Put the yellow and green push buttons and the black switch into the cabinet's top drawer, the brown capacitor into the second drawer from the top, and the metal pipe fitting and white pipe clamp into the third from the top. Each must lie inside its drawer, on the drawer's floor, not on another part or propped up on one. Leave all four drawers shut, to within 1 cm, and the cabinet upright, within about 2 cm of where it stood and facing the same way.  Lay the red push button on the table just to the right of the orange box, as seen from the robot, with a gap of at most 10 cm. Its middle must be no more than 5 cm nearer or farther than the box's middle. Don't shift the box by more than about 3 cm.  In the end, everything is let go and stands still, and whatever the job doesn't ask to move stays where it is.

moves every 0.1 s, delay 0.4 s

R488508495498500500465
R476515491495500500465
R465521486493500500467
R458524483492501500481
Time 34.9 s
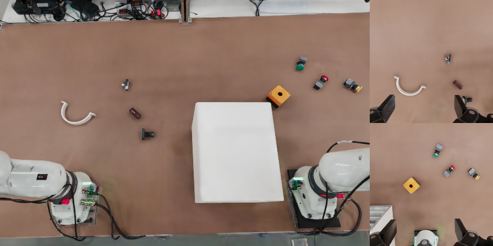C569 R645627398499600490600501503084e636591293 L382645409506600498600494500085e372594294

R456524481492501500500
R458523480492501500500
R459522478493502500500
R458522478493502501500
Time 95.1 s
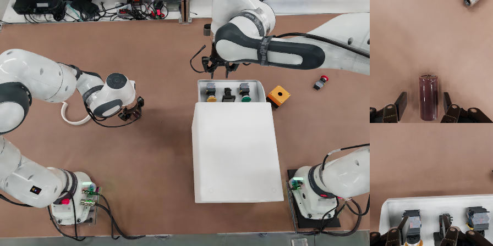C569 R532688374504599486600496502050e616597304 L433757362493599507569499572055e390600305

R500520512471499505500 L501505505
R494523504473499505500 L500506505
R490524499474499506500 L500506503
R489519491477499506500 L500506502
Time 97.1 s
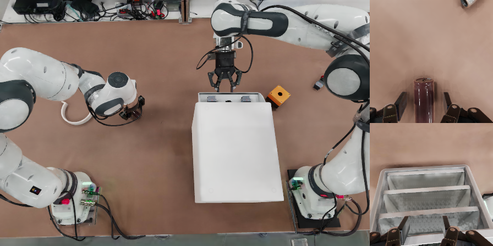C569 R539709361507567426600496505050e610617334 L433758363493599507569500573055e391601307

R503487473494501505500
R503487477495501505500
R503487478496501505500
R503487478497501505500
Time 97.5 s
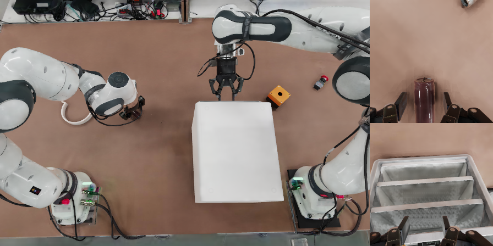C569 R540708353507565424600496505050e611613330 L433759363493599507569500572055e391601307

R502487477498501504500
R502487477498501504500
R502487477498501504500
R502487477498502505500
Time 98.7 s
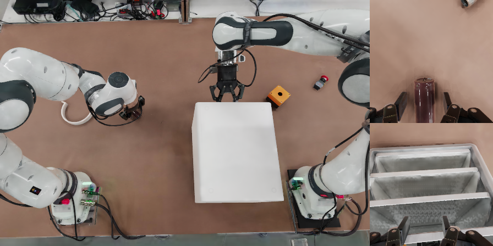C569 R541708346506563422600496505050e612610327 L433759363492599507569500572055e391601307

R502487495498501504500
R502487502498501504500
R502487510498501504500
R502488517498501504500
R501488513498501504500
R501490506498500504500
R500493495497499503500
R500494487497499503500
R500495486497499503500
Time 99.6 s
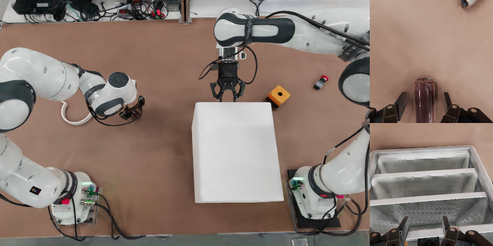C569 R541706349505563423600497504050e612610327 L433758363493599507569500572055e391601307

R500495484498499503500
R500495482498499503500
R500494481498500503500
R500494480499500504500
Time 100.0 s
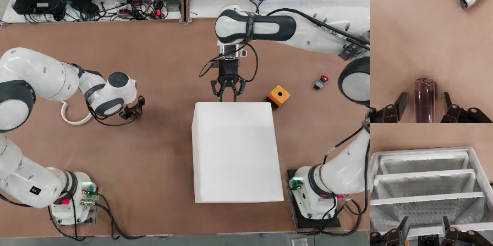C569 R541706350504563423600497503050e612610328 L433758363492599507569500572055e391601307

R500493480499500504500
R499493480499501504500
R499492483500501504500
R499491485500501504500
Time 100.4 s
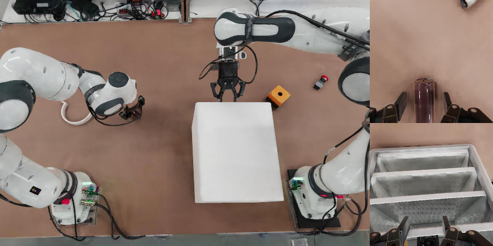C569 R541706348505562422600497504050e612610328 L433758363492599507569500572055e391601307

R499491486499501504500
R499491486499501504500
R499491486499501504500
R499491487499501504500
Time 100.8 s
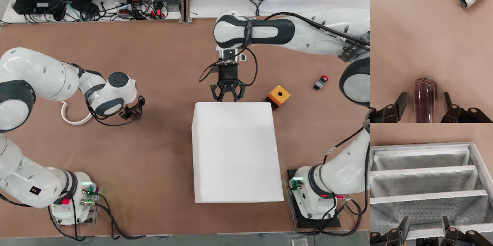C569 R541707346506562422600496505050e612610327 L433758363492599507569500572055e391601307

R499491487499501504500
R499490487499501504500
R499490487499501504500
R499490487499501504500
R499490487499501504500
R499490487499501504500
R500491488499501504500
R501494492500500503500
R502497496
R502499497
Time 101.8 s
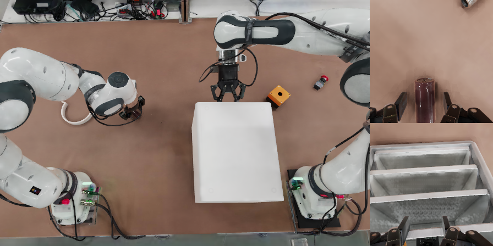C569 R541706345505562421600497504050e613609326 L433758363492599507569500572055e391601307

R502500497
R502501497
R502501497
R502501497
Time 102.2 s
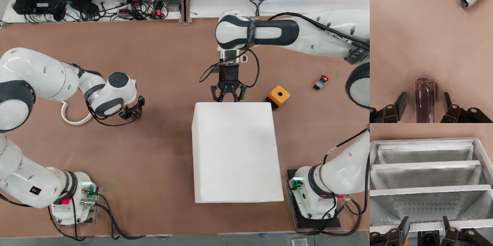C569 R541705343504563422600499504050e613607324 L433758363492599507569500572055e391601307

R502500497
R502500497
R502500497
R502500497
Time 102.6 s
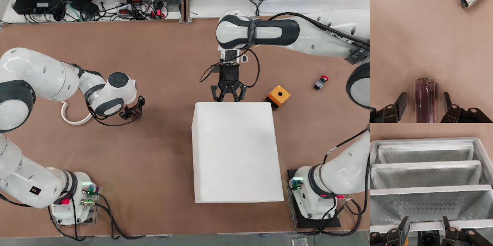C569 R541704343503563422600500504050e614607323 L433758363492599507569500572055e391601307

R502500497
R502506501498499499500 L501500500500500500460
R502511506496499499500 L501500500500500500460
R502517506494499499500 L501500500500500500460
R501522507492499499500 L501500500500500500461
R499522501490499499500 L500500500500500500471
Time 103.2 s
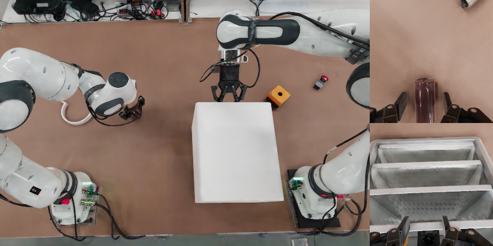C569 R541704343502562422600500503050e614607324 L433758363492599507569500572054e391601307

R497520494489499499500 L501500500500500500471
R495517490490500500500 L501500500500500500471
R494513490492500500500 L501500500
R494510490496500500500
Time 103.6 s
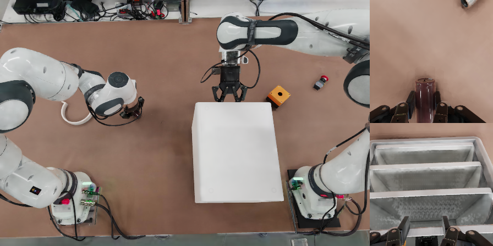C569 R542707343503559420600500503050e613608326 L433758363492599507569500572029e391601307

R495508489
R495509490
R494511492
R495510497
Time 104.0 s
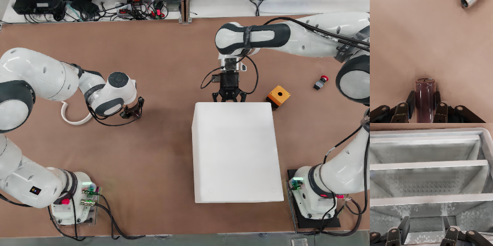C569 R543712339503552414600500504050e613612330 L433758363492599507569500572029e391601307

R495510500
R495510501
R495509503
R494509503
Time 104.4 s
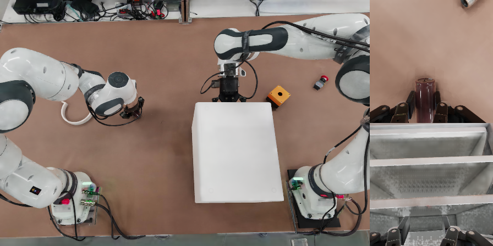C569 R543714333504548412600500504050e612612330 L433758363492599507569500572029e391601307

R494510504
R494511505
R494512506
R494510507
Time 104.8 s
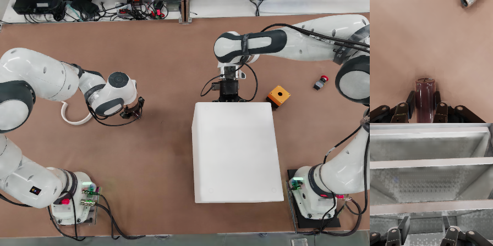C569 R543716332504548412600500504050e612612330 L433758363492599507569500572029e391601307

R494509507
R494508507
R494507507
R494507507
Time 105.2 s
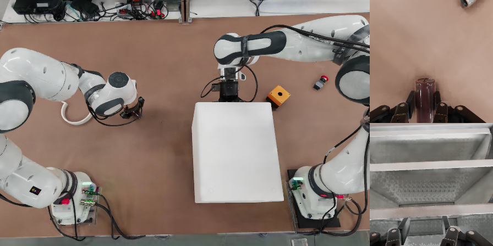C569 R543717331504549413600500504050e612612330 L433758363492599507569500572029e391601307

R494507508
R494507508
R494507508
R494507508
R494507508
R495506507
R496505506
R497504505
R498503504
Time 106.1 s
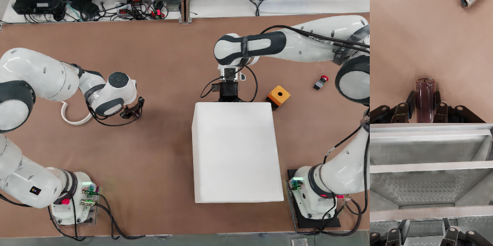C569 R543718332503549413600500504050e612612330 L433758363492599507569500572029e391601307

R500502503
R501501502
R502501502
R502501501
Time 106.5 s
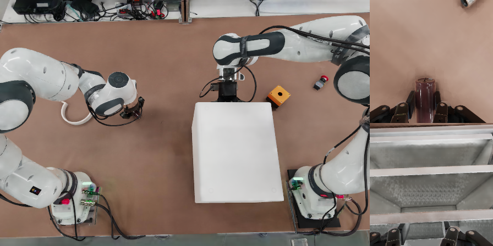C569 R542719332503550414600501503050e611613330 L433758363492599507569500572029e391601307

R502501501
R502502507504500499500
R502502513508500499500
R502503520516500499500
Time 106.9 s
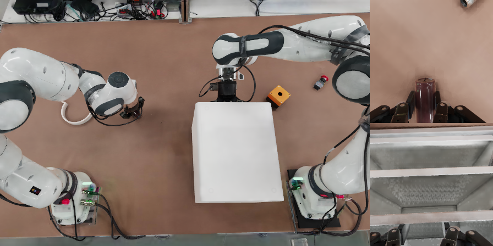C569 R541719333503550414600501504050e611613330 L433758363493599507569500572029e391601307

R502504525523500499500
R502504527528501499500
R502505526532501499500
R505505522532501499500
R508505520532501499500
R509505522528502499500
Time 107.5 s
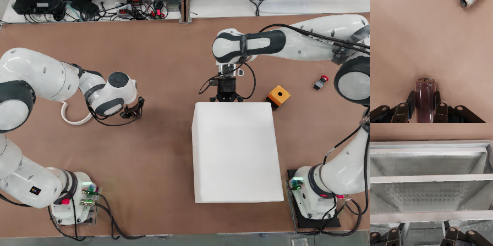C569 R541719339503559419600501505050e611611328 L433758363493599507569500572029e391601307

R510504525525502499500
R511503532518502499500
R511503539512502498500
R510502543507502498500
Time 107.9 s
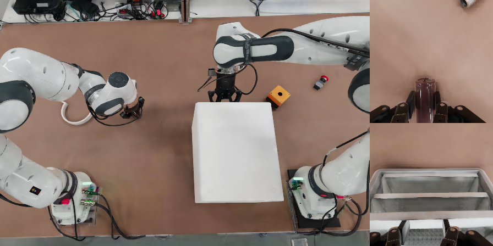C569 R538720347502580440600501505050e612605319 L433758363493599507569500572029e391601307

R509502547505501498500
R504502544504501499500
R502502539
R501501529502500499500
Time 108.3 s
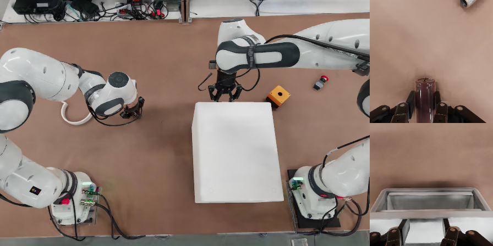C569 R539720356501589454600501505050e613602315 L433758363492599507569500572029e391601307

R501501522503500499500
R501494513504500499500
R501488506505500499500
R503479504503500500500
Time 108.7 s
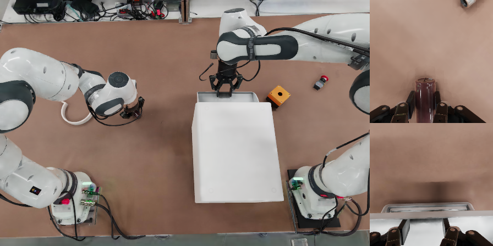C569 R540720368501591459600500504050e613604319 L433758363492599507569500572029e391601307

R505470504500500499500
R516472512497501499500
R526478519494501499500
R534488526492501499500
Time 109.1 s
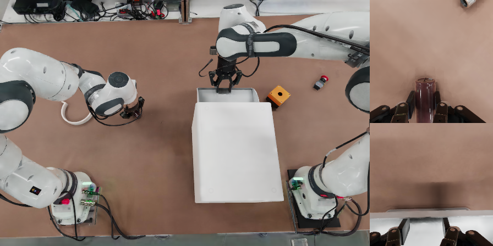C569 R539719373501592461600500504050e612605321 L433758363492599507569500572029e391601307

R537497530491500500500
R535503532490499501500
R532506533489499501500
R529505531490499501500
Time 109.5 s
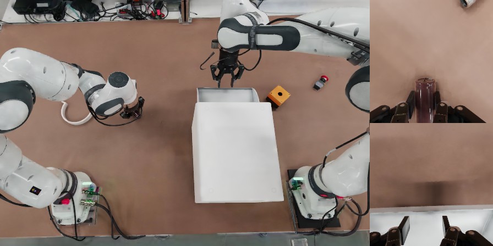C569 R542713377502591459600499504050e613606322 L433758363492599507569500572029e391601307

R524503528491499501500
R520501523493498502500
R513498515495498502500
R511496511496498501500
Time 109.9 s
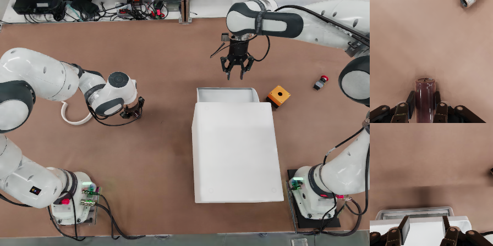C569 R552714386503588453600498503050e614610328 L433758363492599507569500572029e391601307

R511494509496498501500
R511494508496498501500
R511495508497498501500
R511496508497499501500
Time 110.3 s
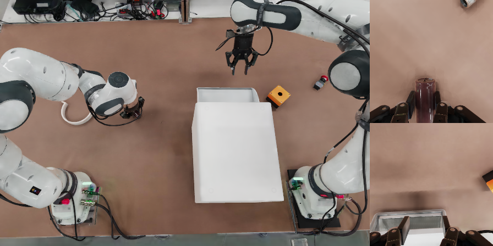C569 R559716394502584446600499502050e615617336 L433758363492599507569500572029e391601307

R511496508497499502500
R511496507497499502500
R511496507497499502500
R508495504497498502500
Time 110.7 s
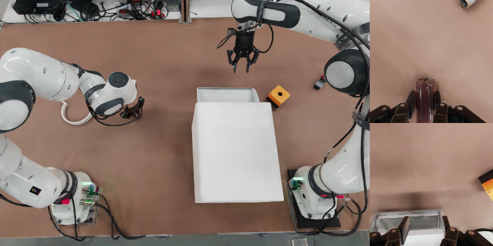C569 R561716397503583444600498503050e615620339 L433758363492599507569500572029e391601307

R506495502498498502500
R504494501
R504494500
R504493499
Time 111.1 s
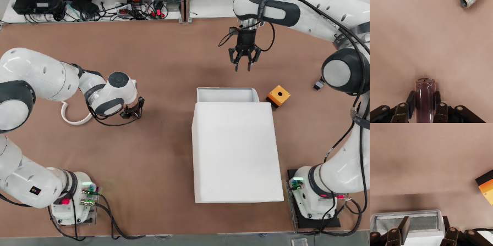C569 R563717399503582443600498502050e615622341 L433758363492599507569500572029e391601307

R504494498
R504494498
R504495499
R504495499
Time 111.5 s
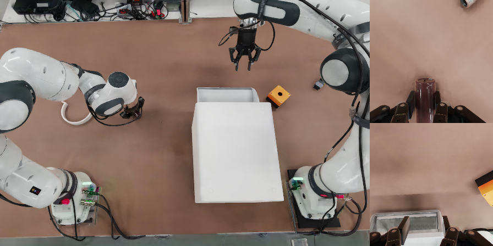C569 R563717400502582442600499503050e615623341 L433758363492599507569500572029e391601307

R504495499
R503496499
R503496499
R503496499
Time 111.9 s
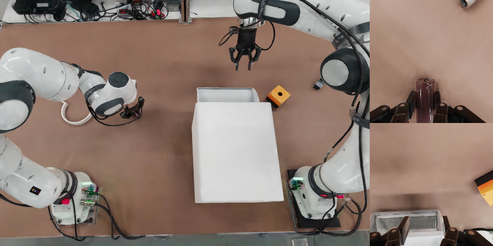C569 R563716400503581442600499503050e615623341 L433758363492599507569500572029e391601307

R503496499
R503496499
R503496499
R502497499
R500498498
R499498498
R499498498
R499498498
R499498498
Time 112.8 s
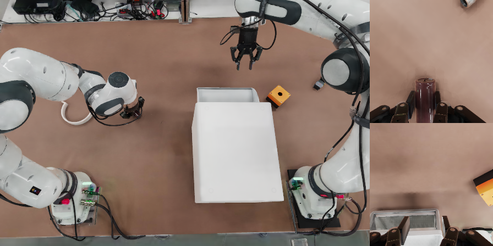C569 R564716400502581441600500504050e615623342 L433758363492599507569500572029e391601307

R499498498
R499499498
hold
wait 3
L500480499
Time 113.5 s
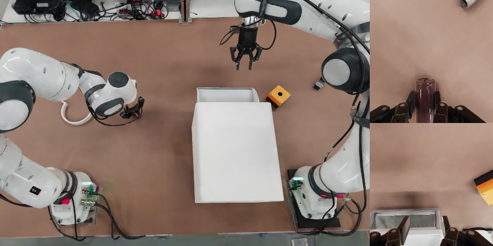C569 R564716400502581441600500504050e615623342 L433758363492599507569500572029e391601307

L501459498
L509440498500503500490
L514427498501506500490
L524428499502509500490
L533436499502512500490
L542447499501514499490
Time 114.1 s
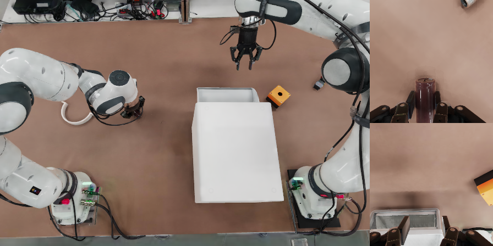C569 R564716400502581441600500504050e616623342 L434757363492600506567501574029e391600306

L549456499500515499490
L553461500500515500490
L554462502500515500490
L556463503499516500490
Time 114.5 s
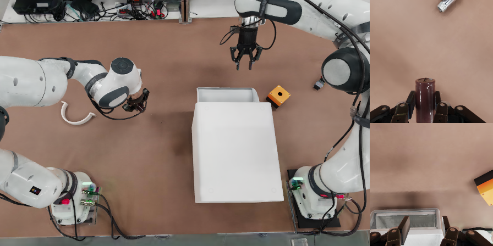C569 R564716400502581441600500504050e616623342 L442737363492599507571501570029e386594292

L556464505499516500490
L557466506498516500490
L558468507498515500490
L559468508498515500490
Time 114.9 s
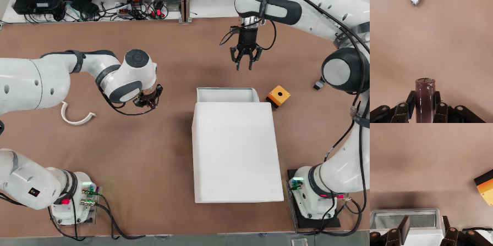C569 R564716399502581441600500504050e616623342 L458724362493599509579500561029e387594289

L560469509498516500490
L556473510499515500490
L551477512499514500490
L544481513500513501490
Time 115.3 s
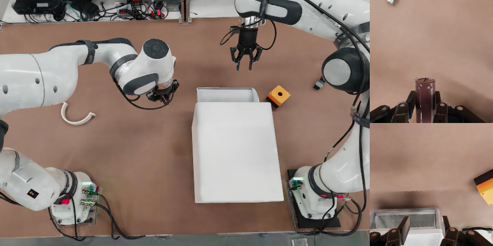C569 R564715399502581441600500504050e616623342 L475711361494599511587500549029e390595290

L542485515501512501490
L543486516502512501490
L543488517502512501490
L545490516502513501490
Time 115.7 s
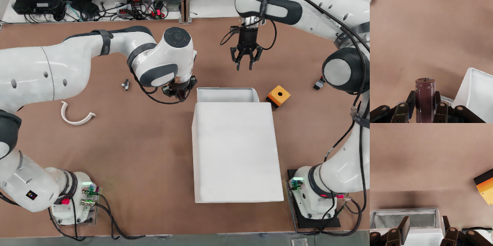C569 R564715399502581441600500504050e616623341 L494701360497600509593499537029e397598295

L547492517502513502490
L546494517502512502490
L548497518502512501490
L550500518502512501490
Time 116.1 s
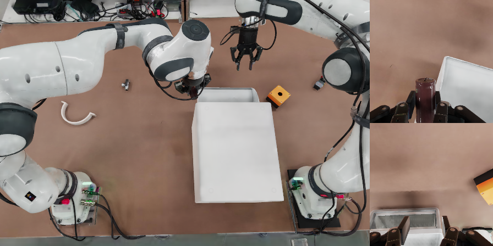C569 R564715399502581441600500504050e616623341 L506696359498600508596499529029e403602300

L548501519503512501490
L549507519503511501490
L549513519503511500490
L544516520502510500490
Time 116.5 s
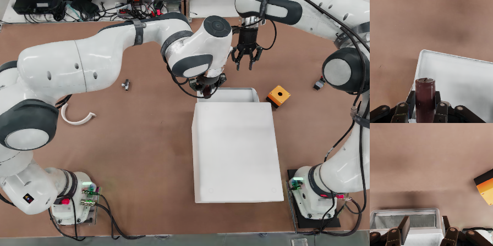C569 R564715399502581441600500504050e616623341 L520693359499600508598500519029e412609305

L533528521502508500490
L521537522503506500490
L512540523503505500490
L507529522504504500490
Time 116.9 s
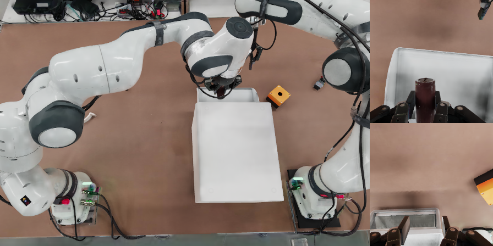C569 R564715399502581441600500504050e616623341 L533695359499600508599500510029e422619308

L505523522505504499490
L504518521505503499490
L503517520505503499490
L502517519505503499490
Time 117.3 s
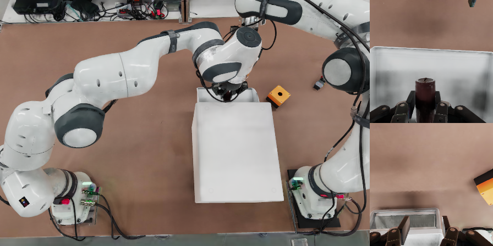C569 R564715399502581441600500504050e616623341 L539704359499600506600501507029e429628310

L502516519505503499490
L501515519505503499490
L500514518505503499490
L500513518506503499490
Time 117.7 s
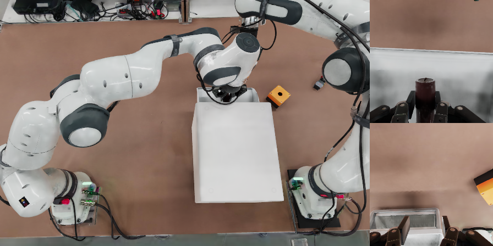C569 R564715399502581441600500504050e616623341 L540711360498600506600501507029e430631312

L499513517506503499490
L499511517505503499490
L499508517505503499490
L499506517505503499490
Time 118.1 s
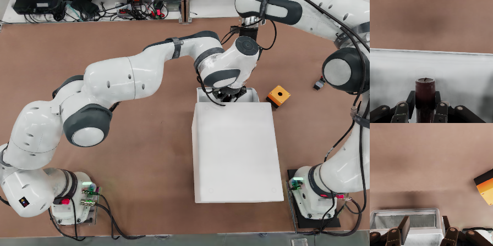C569 R564715399502581441600500504050e616623341 L541715360498600506600501507029e431632312

L499504517505503499490
L499503517505503499490
L498503517505503499490
L498503517505503499490
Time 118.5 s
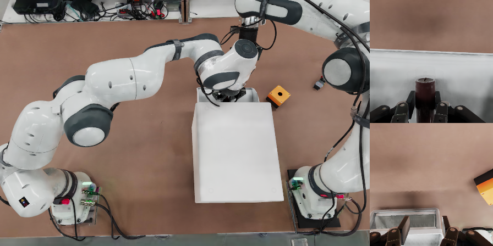C569 R564715399502581441600500504050e616623341 L541717360499600506600501506029e431633312

L498503517505503499490
L498503517505503499490
L498503517505503499490
L498503514504502499490
L497501509
L497500505
L498498503
L498498502
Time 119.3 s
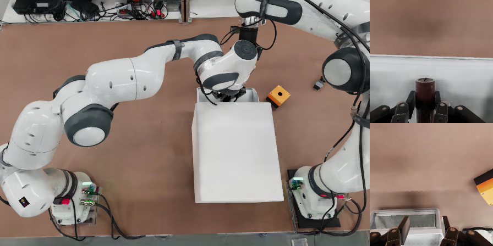C569 R564715399502581441600500504050e616623341 L541718363499600509600500505029e431633312

L498497502
L498497502
L498497502
L498497502
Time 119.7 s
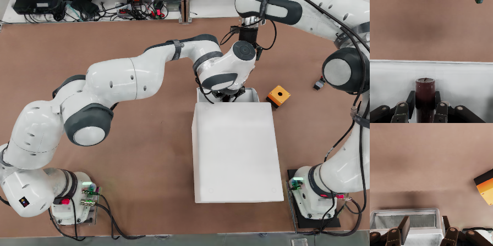C569 R564715399502581441600500504050e616623341 L541719364500599510600500505029e431633313

L498497502
L498497501
L498497501
L498498500
L498498499
L499499499
L499499498
L499499498500500501521
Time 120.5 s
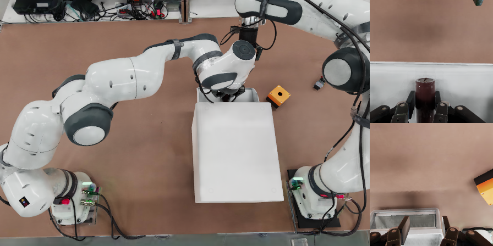C569 R564715399502581441600500504050e616623341 L541719365500599511600500504029e431633313

L499499498500500501521
L499499498500500501521
L499499498500500500515
L499499498
L499499498
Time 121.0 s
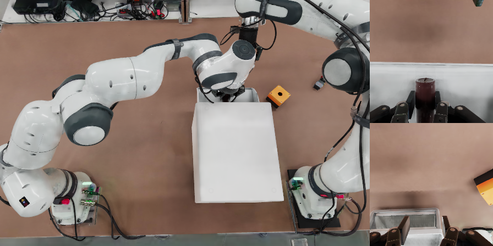C569 R564715399502581441600500504050e616623341 L541718365500599511600500504032e431633313

L499499498
L499499498
L499500498
L499500498
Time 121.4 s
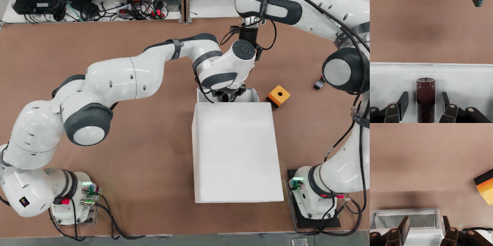C569 R564715399502581441600500504050e616623341 L541718365500599511600500504050e431633313

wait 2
L500485499
L500470500
L500458500
L492452499499502501500
